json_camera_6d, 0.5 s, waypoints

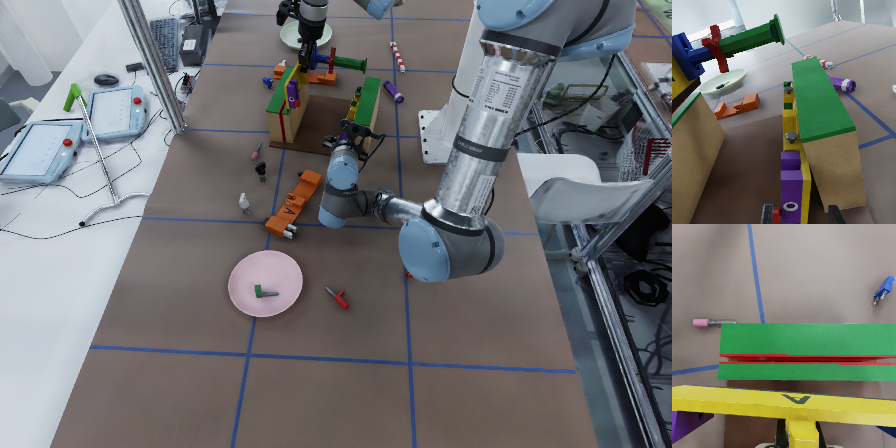R -98 -497 1307, -21 53 82, 24 -79 57, 21. L 30 -255 1294, 4 -43 90, 94 33 12, 45. Camera 1026, 0 -58 -82
{"right": {"position": [-0.098, -0.497, 1.307], "rotation": [-0.950, -0.310, -0.037, 0.236, -0.790, 0.566], "gripper": 0.021}, "left": {"position": [0.030, -0.255, 1.294], "rotation": [0.346, -0.840, -0.418, 0.938, 0.328, 0.116], "gripper": 0.045}}

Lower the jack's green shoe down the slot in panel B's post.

{"right": {"position": [-0.098, -0.494, 1.312], "rotation": [-0.952, -0.299, -0.069, 0.210, -0.799, 0.564], "gripper": 0.000}, "left": {"position": [0.030, -0.255, 1.294], "rotation": [0.345, -0.840, -0.418, 0.938, 0.328, 0.115], "gripper": 0.046}}
